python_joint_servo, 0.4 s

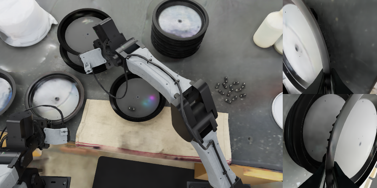R joints 43 135 121 -32 1 -85, 466 121 131, 53 45 -72, 59 42 69, 10. L joints 0 39 7 -17 1 90, 216 297 30, 66 -2 -75, -75 0 -66, 10. Camera -33 -28 840, 42 0 -91, 4 -100 2
right.servo_j([0.742, 2.363, 2.120, -0.564, 0.025, -1.484])
right.gripper.move(0.010)
left.servo_j([-0.002, 0.686, 0.130, -0.291, 0.024, 1.572])
left.gripper.move(0.010)

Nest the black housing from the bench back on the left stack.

right.servo_j([0.760, 2.398, 2.087, -0.558, 0.014, -1.487])
right.gripper.move(0.000)
left.servo_j([-0.010, 0.659, 0.154, -0.331, 0.007, 1.566])
left.gripper.move(0.000)
